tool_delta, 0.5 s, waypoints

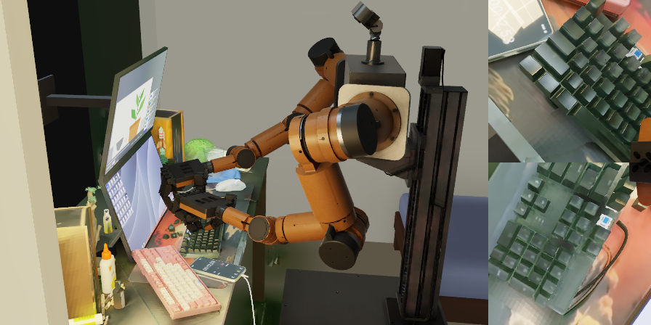R -232 834 1788, 5 98 -18, 96 -10 -28, 32, tips -97 -78 145, -91 -110 150, -68 -126 145, -37 -90 42, -19 -109 34. L -150 840 1658, -8 98 18, -99 -10 9, 16, tips -96 83 140, -83 95 136, -59 109 132, -37 91 43, -18 109 35. Camera 873, 0 34 94, 100 0 0

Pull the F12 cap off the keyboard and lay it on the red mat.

R508534493470506484499t502500499i500500500m500500500r500500501 L500500500500500500499t500500500i500500501m500500500r500500499l500500499
